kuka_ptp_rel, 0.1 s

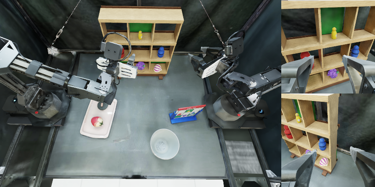R joints 22 -44 57 -83 76 103, 142 -237 311, 83 53 -18, 54 -84 -1, 60. L joints -10 6 17 -98 -81 68, 145 50 290, 93 -30 -20, -30 -95 0, 55. Camera -259 -7 723, 46 -1 -89, 1 -100 2

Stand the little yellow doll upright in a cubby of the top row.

R: GRIP(60.5)
L: PTP_REL {A1 -0.49, A2 -2.45, A3 2.70, A4 0.18, A5 0.33, A6 -0.16}
L: GRIP(60.3)
